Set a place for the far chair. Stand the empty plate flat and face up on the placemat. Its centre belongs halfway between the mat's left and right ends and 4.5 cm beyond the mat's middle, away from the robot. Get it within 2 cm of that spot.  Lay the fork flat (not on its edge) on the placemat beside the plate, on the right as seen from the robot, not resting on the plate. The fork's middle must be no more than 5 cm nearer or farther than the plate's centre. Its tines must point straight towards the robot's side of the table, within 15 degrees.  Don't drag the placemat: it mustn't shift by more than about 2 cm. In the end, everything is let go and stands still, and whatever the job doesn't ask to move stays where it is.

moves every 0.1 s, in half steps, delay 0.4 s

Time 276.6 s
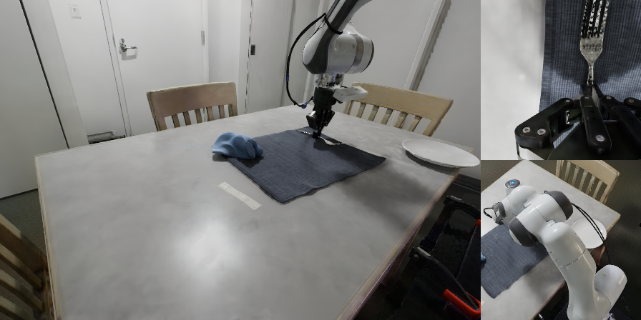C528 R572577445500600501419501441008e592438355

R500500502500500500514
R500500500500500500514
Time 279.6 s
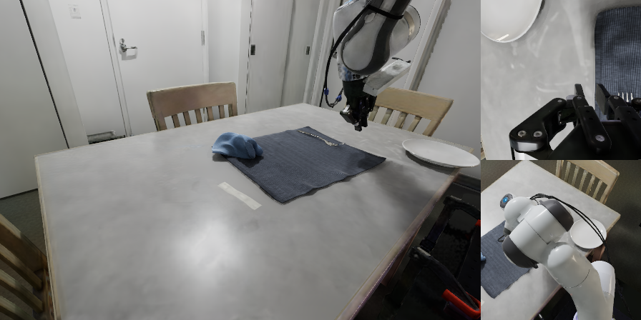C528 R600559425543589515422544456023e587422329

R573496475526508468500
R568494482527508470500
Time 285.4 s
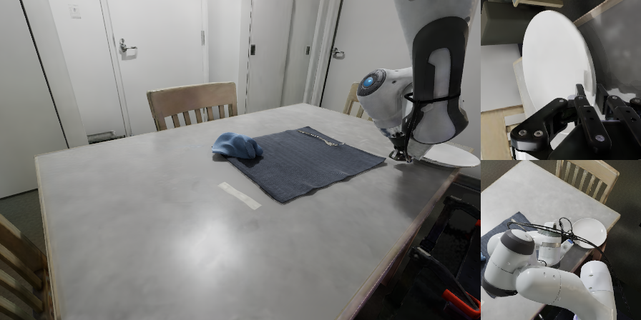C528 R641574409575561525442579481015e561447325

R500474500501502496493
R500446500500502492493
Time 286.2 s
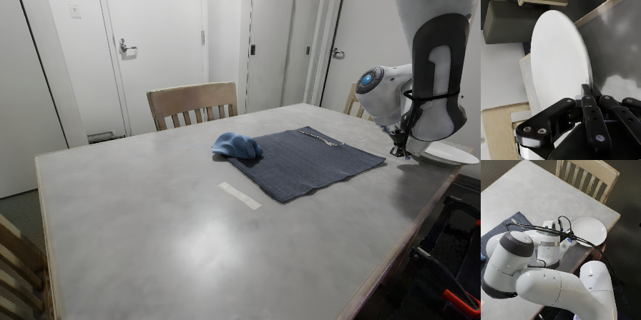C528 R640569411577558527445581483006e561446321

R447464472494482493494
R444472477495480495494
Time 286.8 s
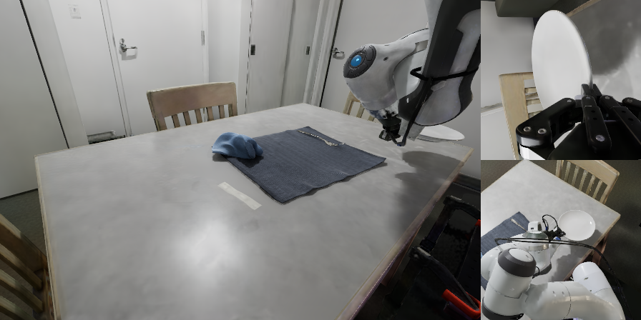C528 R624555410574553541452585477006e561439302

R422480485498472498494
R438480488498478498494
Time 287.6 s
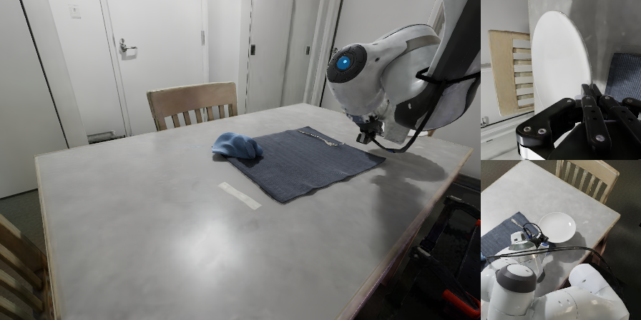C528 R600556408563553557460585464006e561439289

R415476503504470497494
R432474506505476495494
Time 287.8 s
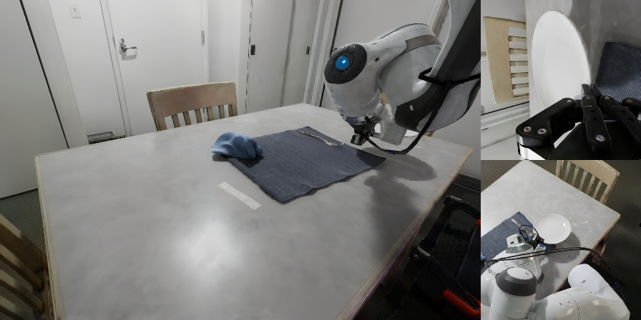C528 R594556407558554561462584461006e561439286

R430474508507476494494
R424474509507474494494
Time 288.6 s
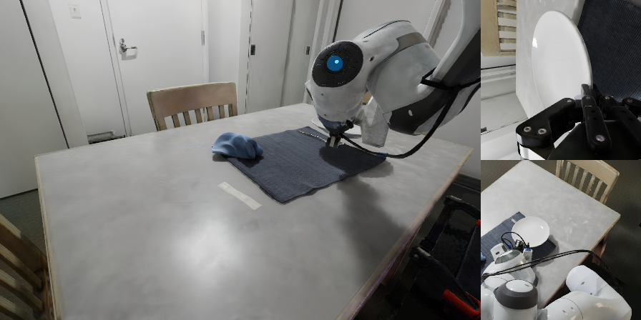C528 R571557404541556572472583452006e562441278

R424482507507476496494
R422490508505474495494
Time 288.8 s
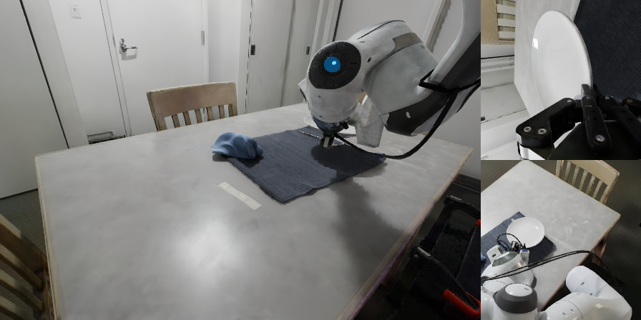C528 R565557404536555575475583450006e562443276

R409500506503470495494
R430498506505478495494
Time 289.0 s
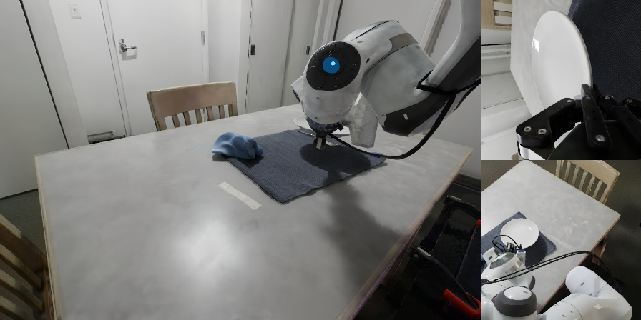C528 R559557404531556577479583448006e561444274

R448518506503484495494
R465534507502490498494
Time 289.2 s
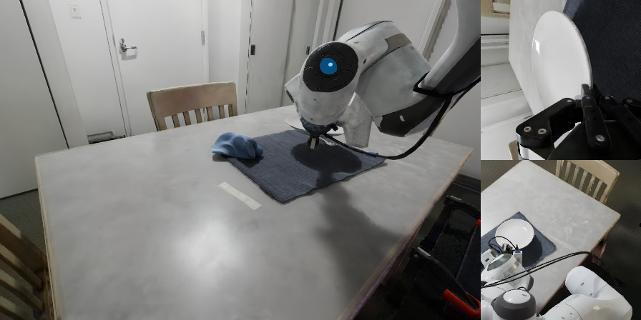C528 R553557403526556579481583448006e561446273

R473542508500494498494
R475538509e481530516
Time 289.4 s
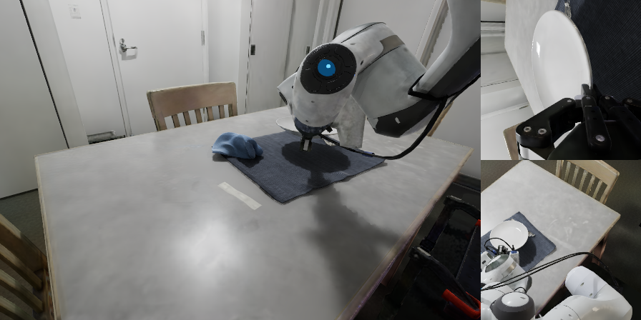C528 R547559403521556580485583446006e560448272

R475530509502500500494
R477516509
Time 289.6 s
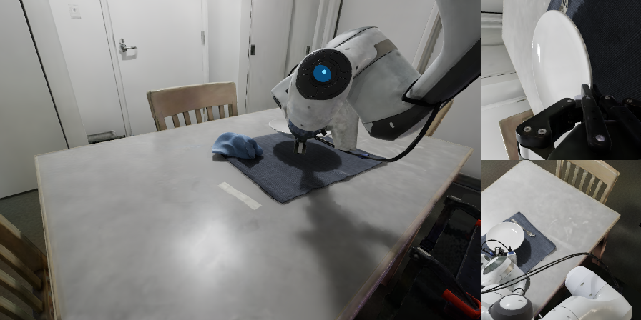C528 R544561402518556581487583445006e559450272

R477506509
R481500508
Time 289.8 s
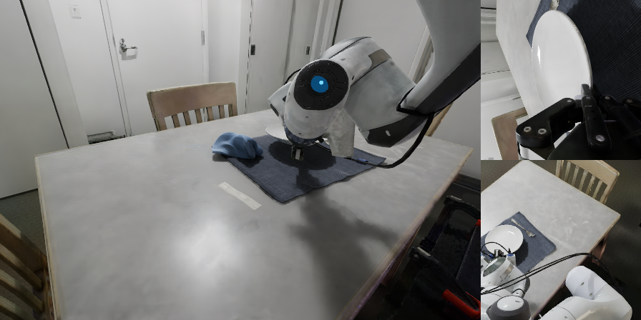C528 R542565402517558580488582444006e557453273

R480504504
R484504501
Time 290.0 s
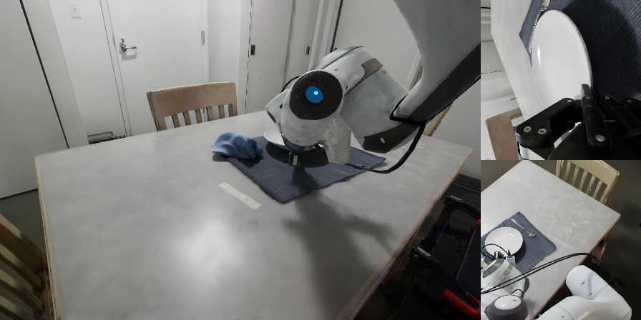C528 R541569401517558579488581443006e556455274

R486508501
R486510501
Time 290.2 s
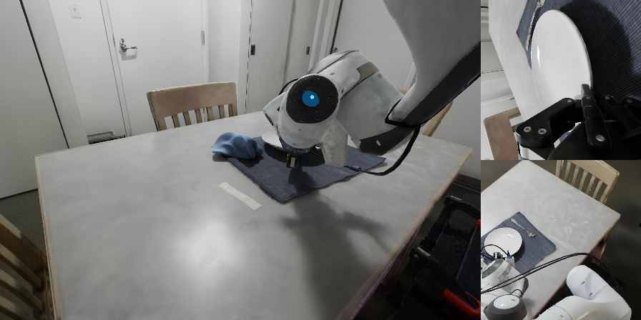C528 R540570402517558580488581443006e556456275

R486514501
R488510502
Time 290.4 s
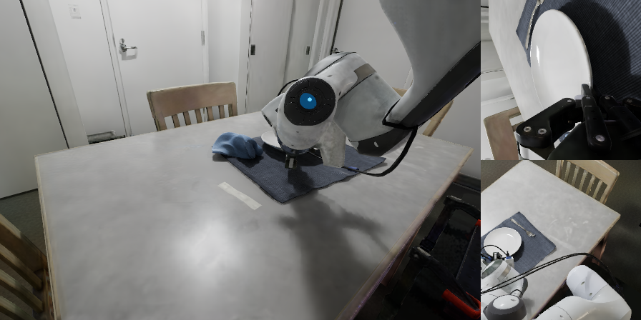C528 R539571402517558580488582443006e555456275

R490506502
R490500502
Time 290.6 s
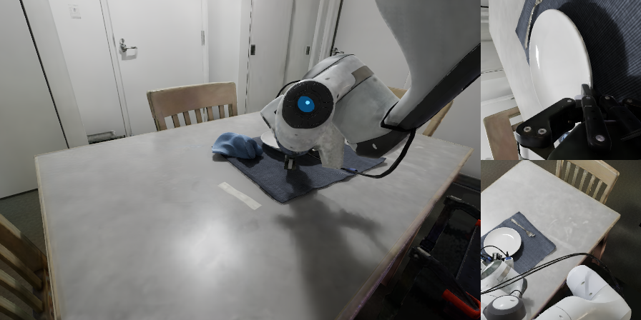C528 R539571402517558580488582444006e555457275

R492500502
R492500502
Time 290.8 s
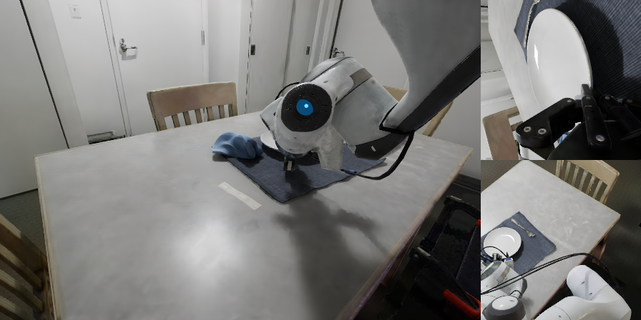C528 R539573402517557580488582444006e555458275

R494500501
R496500499
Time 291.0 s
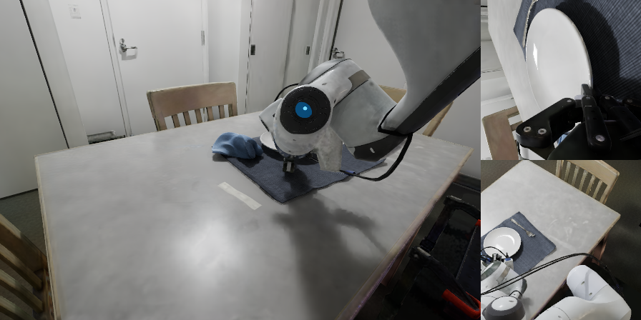C528 R538573402517557580488582444006e555458275

hold
hold
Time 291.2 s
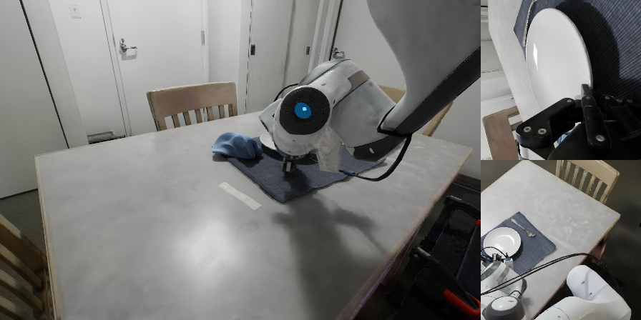C528 R538573402517557580488582444006e555459275

hold
hold
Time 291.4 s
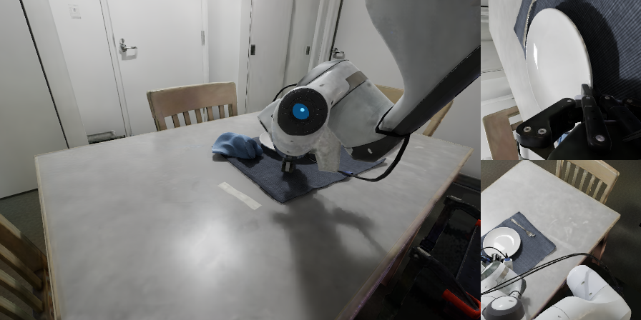C528 R538573402517557581488582445006e554459275

hold
R500498498498498498517
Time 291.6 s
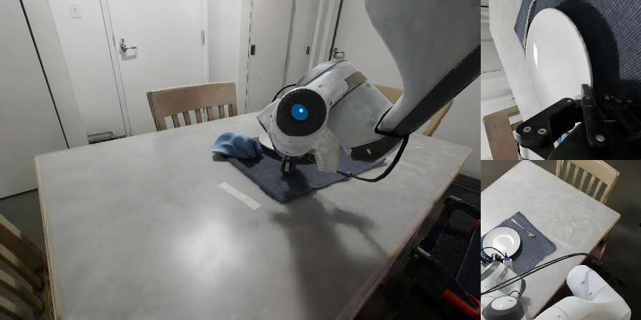C528 R537573402517556581488583445006e554459275

R500498498498498498517
R500498500498498500516
R502496502498500500507
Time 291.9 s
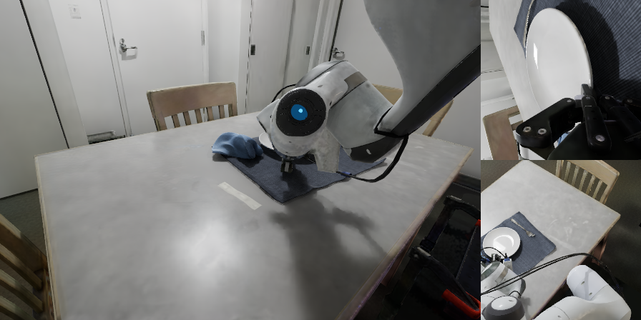C528 R537573402517556581488583445006e554459275

R504496501
R504496501
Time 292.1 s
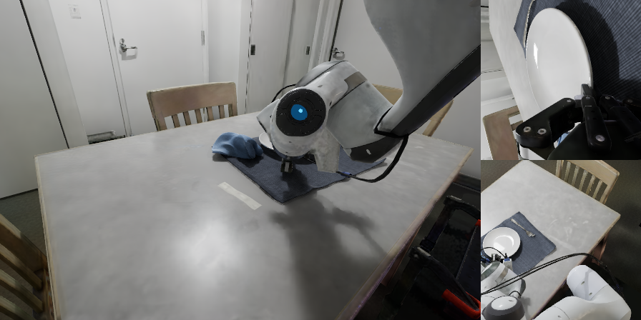C528 R537573402517557581488582445011e554459275

R504496501
R504496499
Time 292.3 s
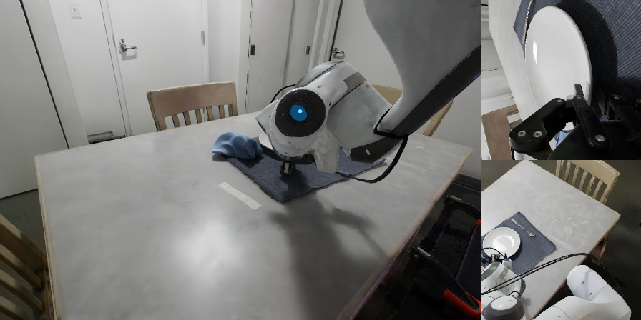C528 R537573402517557581489582444023e554459275

R502496500
R502496498
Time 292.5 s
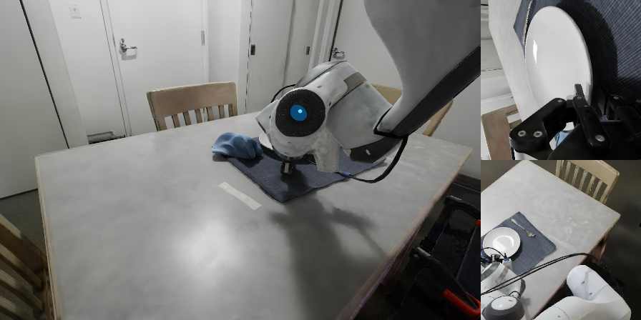C528 R537573402517557581489582444023e554459275

R502496498
R501490484
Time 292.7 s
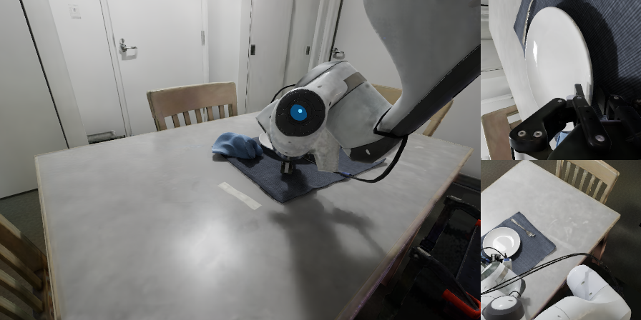C528 R537573402517557581489582444023e554459275

R498482470
R495474454
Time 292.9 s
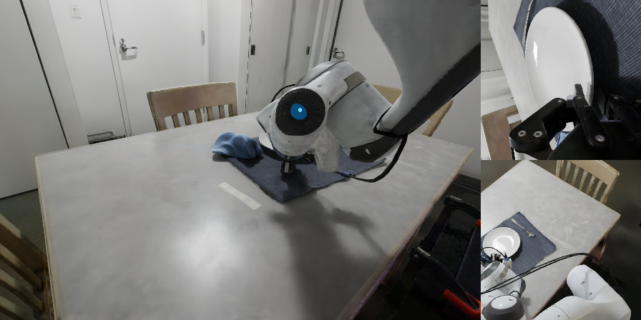C528 R537573402517557580489582444023e554458276

R493464444
R493438436504502499518
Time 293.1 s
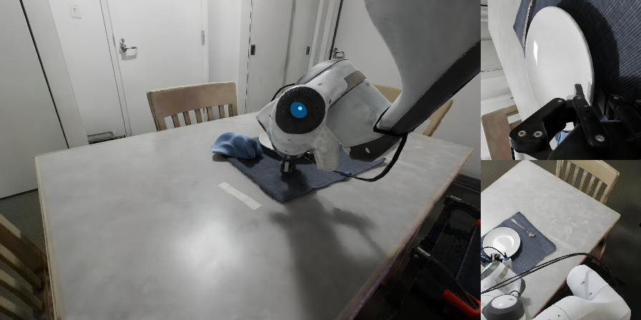C528 R537573402517557580489582444023e555458276

R494416432504502497519
R498386437504502497540
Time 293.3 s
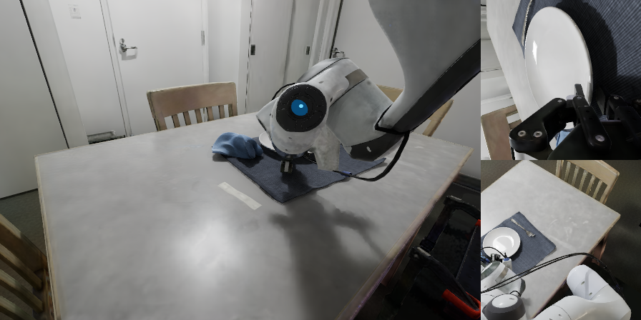C528 R536572401516558580488581443023e555456275

R503368444502504498535
R509374455500504498540
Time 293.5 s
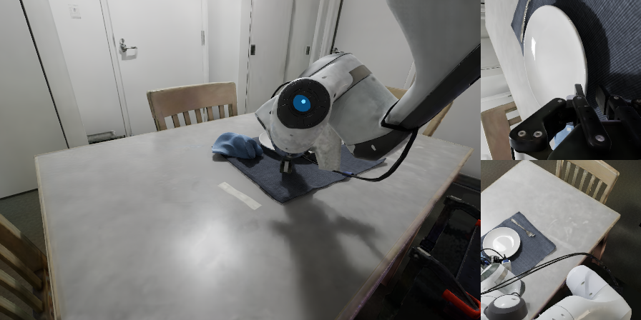C528 R535570397515559580488581443024e557453273

R513390463498504498534
R515432473498504498524
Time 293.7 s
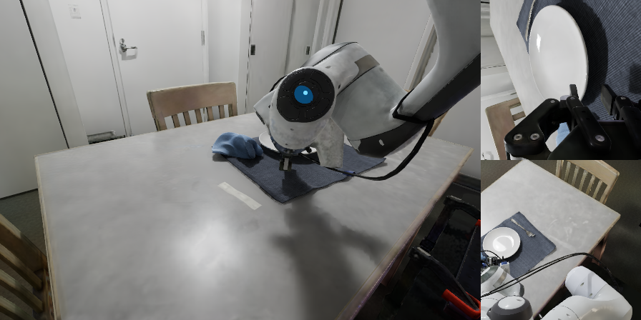C528 R533565393515558580489582444040e561448270

R513462481500502498515
R508482488502502498505
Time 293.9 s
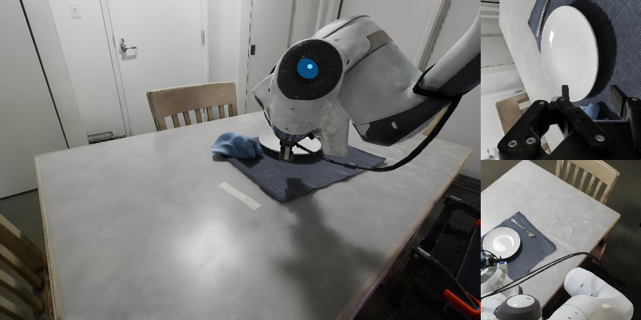C528 R532555390515556581489583445059e566441267

R503488495
R500486498505500497500
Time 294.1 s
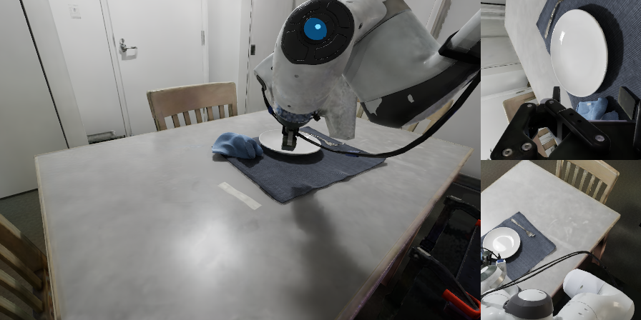C528 R533547388515557581488582444078e572433267

R498486498507500496500
R496486499505500497500
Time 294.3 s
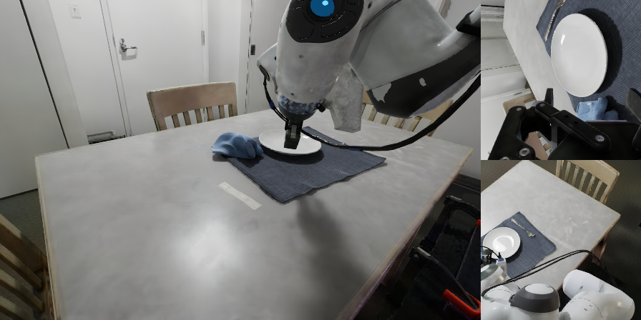C528 R534546386516559579487581442088e575430268

R494488499
R492492502
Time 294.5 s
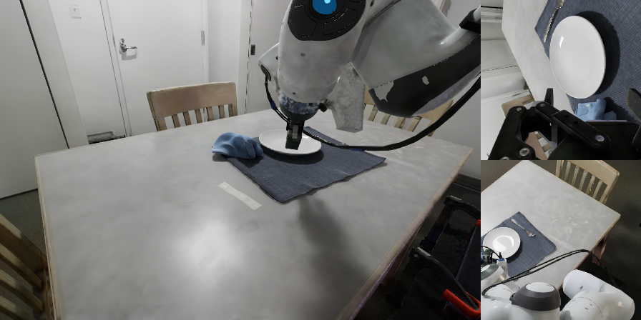C528 R534546386516559579487580442088e576429268

R495494503
R495498503
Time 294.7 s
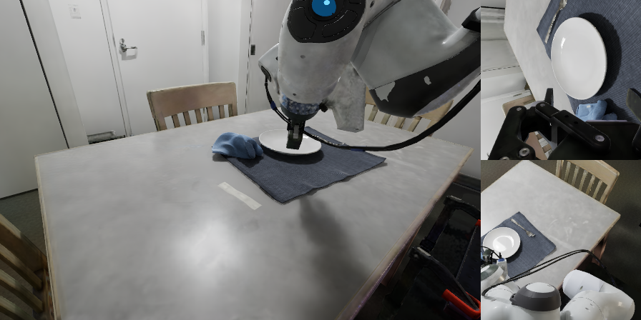C528 R535545386517558579489581443088e576429268

hold
hold
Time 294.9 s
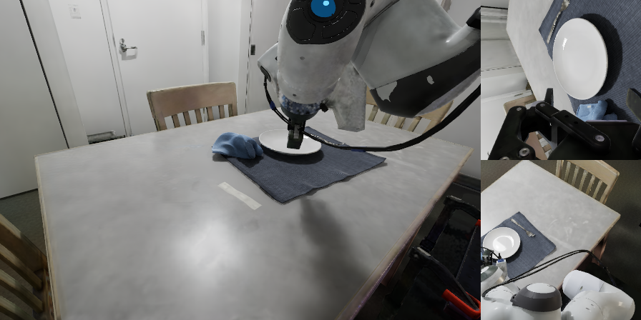C528 R535544386517558580489582443088e576429267

hold
hold
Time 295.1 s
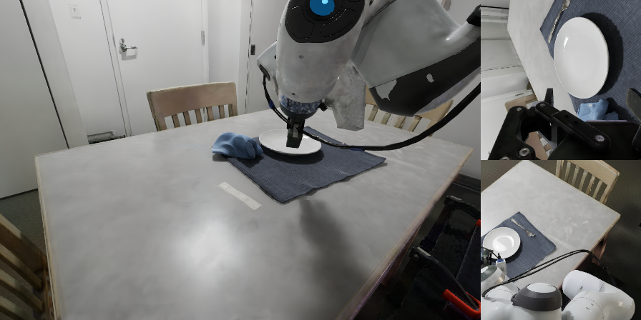C528 R534544386517557580489582444088e576429267

hold
hold
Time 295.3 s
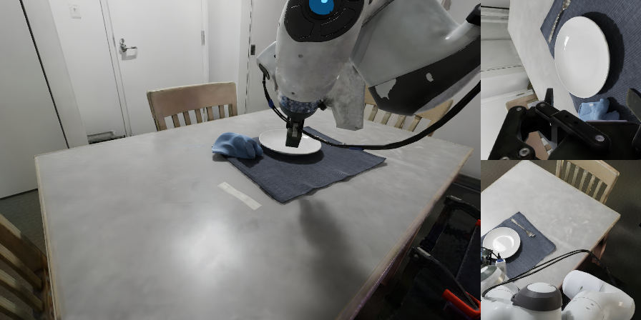C528 R534544386517557580489582444088e576429267

hold
hold
